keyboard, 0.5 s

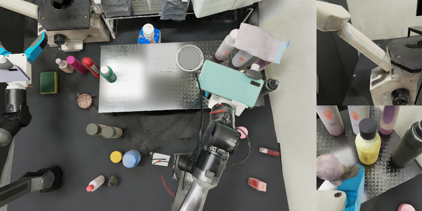R 210 678 175, 26 77 58, 91 0 -41, 52. L -507 647 370, -11 1 99, 99 13 11, 157. Camera 855, -1 99 15, 100 1 0

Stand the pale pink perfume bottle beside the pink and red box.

R> a2 r19 s2 x24
